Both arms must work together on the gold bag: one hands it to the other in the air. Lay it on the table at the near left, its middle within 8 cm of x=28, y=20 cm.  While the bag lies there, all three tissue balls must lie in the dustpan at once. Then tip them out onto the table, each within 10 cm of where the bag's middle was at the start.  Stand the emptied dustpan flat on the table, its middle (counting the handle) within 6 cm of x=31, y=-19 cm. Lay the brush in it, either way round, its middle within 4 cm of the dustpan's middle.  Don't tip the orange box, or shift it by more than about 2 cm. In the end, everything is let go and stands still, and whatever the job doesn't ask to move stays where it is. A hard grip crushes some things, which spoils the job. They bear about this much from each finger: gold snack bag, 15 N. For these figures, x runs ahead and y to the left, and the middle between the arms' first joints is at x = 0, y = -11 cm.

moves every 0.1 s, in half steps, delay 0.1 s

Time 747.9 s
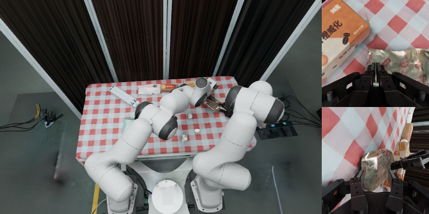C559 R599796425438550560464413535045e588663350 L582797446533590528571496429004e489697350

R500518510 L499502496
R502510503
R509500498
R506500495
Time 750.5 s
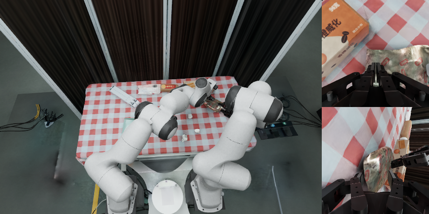C559 R599798427437547562468412534045e589666353 L582797446533590527571496429004e489697350

R481486511510496503500
R484486509507498502500
R492488506506498501500
R497490502
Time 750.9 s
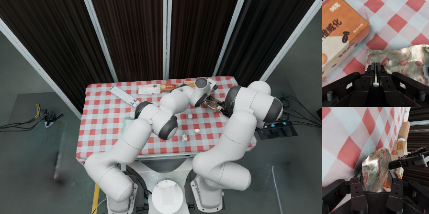C559 R597798428436545562468411532045e589666353 L582797446533590528571496429004e489697350

R500492500
R502494499
R500496497
R500496497
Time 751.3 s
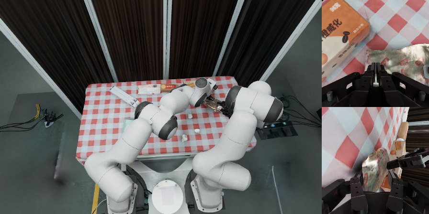C559 R597797429435544562468410530045e589666353 L582797446533590528571496429004e489697350

R499496498
R499496498
R499496498
R499496498
R499496498
R498498497
R498498497
R498500497
R498500497
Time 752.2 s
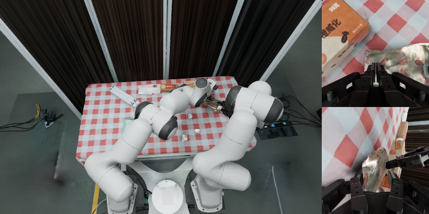C559 R597796429436544563468410530045e589666353 L582797446533590528571496429004e489697350

R496500495
R496500498
R493500500
R489502506
R484502512
R482500516500500503500
R480500520
R484496522505502506500
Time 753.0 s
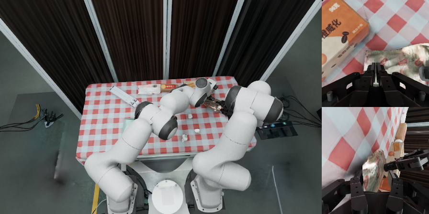C559 R594796430434543562469410529045e589666353 L582797446533590528571496429004e489697350

R487494522507504510500
R493492520510504510500
R496492518510504510500
R501498514509504508500 L497496500
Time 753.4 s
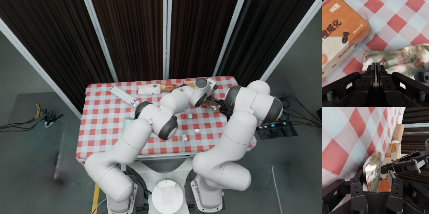C559 R592795431433540563471408528045e589666353 L582797446533590528571496429004e489697350

R504502512506504505500 L494492499
R504506512505504504500 L486478501
R504508512505504504500 L476466501
R503508510505504504500 L466456501
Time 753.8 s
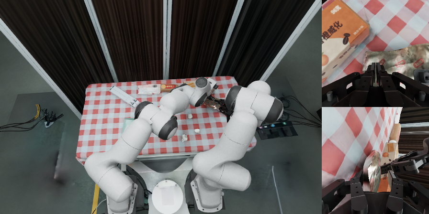C559 R592793432433538564473407526045e589666353 L582796446533590528571496429004e489696350

R505510506 L458450501
R505510504 L462458499
R505508504 L468468494
R505504506 L477484489
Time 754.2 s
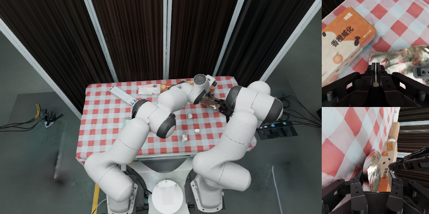C559 R591794432433536565474407525045e590667353 L579790448533590529571497430004e487691350

R503500508 L486494488
R502498506 L492500489
L494502492
L495502494
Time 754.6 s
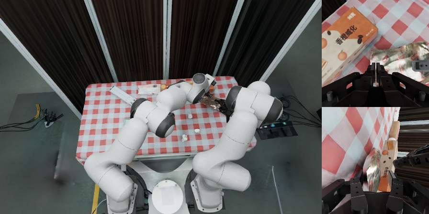C559 R592795433433535565474406524045e590668354 L577788447532590529571497430004e486688349

L495500494
L496498495
L498498497
L499498496
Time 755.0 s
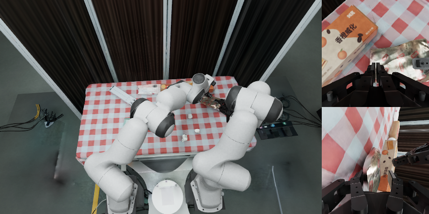C559 R592794433433535565474406524045e590668354 L576788447532590528571497429004e486688349

L500498497
hold
hold
hold
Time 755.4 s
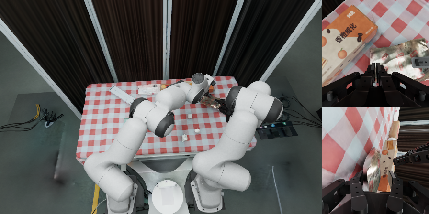C559 R592794433433535565474406524045e590668354 L576787446533590528570496429004e485687349

hold
hold
R498500497497500500484 L494496499497500500496
R498500497497500500484 L490490497494498499514
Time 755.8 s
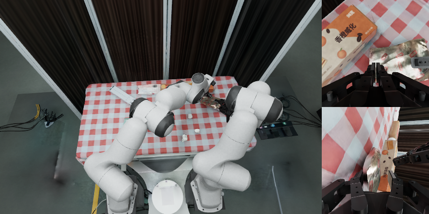C559 R592794433433535565475406525045e590668354 L576787446533590527570496429004e485687349

R498500497499498498485 L476474491490496497500
L464458485486494495500
R499492496500498500500 L449444478480494493491
R498486494501496502500 L437434472477492492486
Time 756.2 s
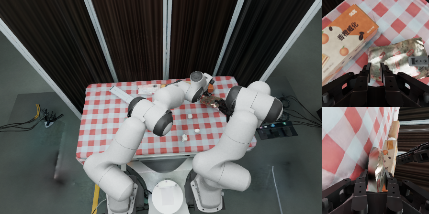C559 R592794433433535565475406525029e590668354 L574786446534591525572492431018e483685350

R498466491502494503500 L420436469477492492487
R499446488505490506500 L409442468477492492500
R500422483507486510500 L395454466477492492500
R502406479508484511500 L385464466475490493500
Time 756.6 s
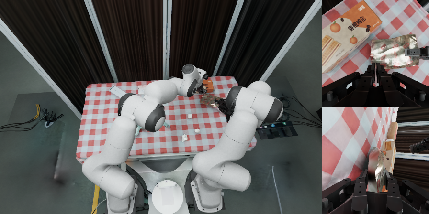C559 R592792433431534564476406524029e590667353 L564775443539591515574479436004e473674349

R489406476508484511500 L378468466475490493496
R475410473508486511500 L376470467477490492514
R442426468508484511500 L375470468477490492500
R415440463507484512500 L376468470477490492500
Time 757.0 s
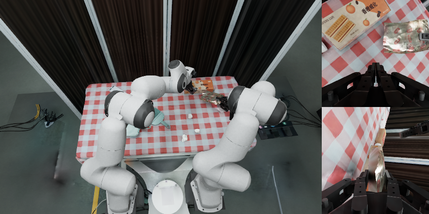C559 R590781432426527561480404518029e590663349 L547770439543590505575468442008e462664347

R390452459507484512500 L376468470477490492491
R375460458508482511500 L377466471477488492486
R368462459510482510500 L380466472477488492487
R366462460512484509500 L381466474477488492500
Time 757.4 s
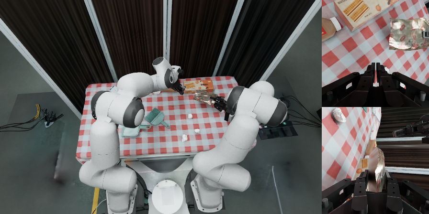C559 R578776428420521557485402515029e588660347 L531766435546588497575459449005e454658343

R368460463513486508500 L382466475476488491500
R373458467514488509500 L381466476477488489500
R376458470514490509500 L380468479478488491496
R376458470516490511500 L377468479477488492514
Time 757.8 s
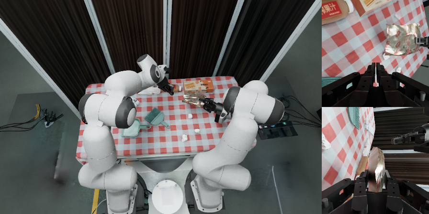C559 R556772422414514548490401511029e582657345 L511760431552584487575447460004e445652338

R377460471514492509500 L384470481478488494500
R377460471514492509500 L391472484480488493500
R385462473514492509500 L416478490485490496491
R394462474514492509500 L435486493489492498486
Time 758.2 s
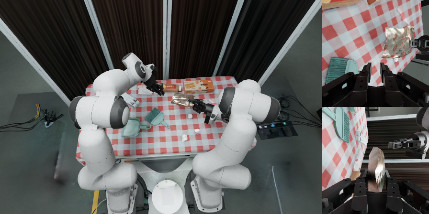C559 R540769419410507544495400507029e578655345 L497756427556580481574441469018e440650335

R419468481512494506500 L463492497493494500487
R442472486511498504500 L481496501
R470478493510502503500 L491500504
R488480497508504501500 L491500504
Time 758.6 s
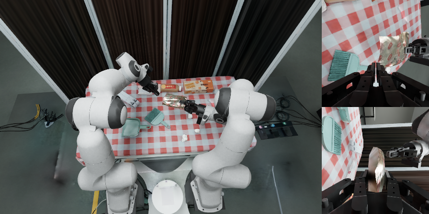C559 R525766415408502538499400504029e574654345 L490754426558578479574438473004e438649334

R497482500507504500500 L491500504
R500484500507504500500 L492500506
R500484500507504500500 L492500506
R500484500507504500500 L492500506
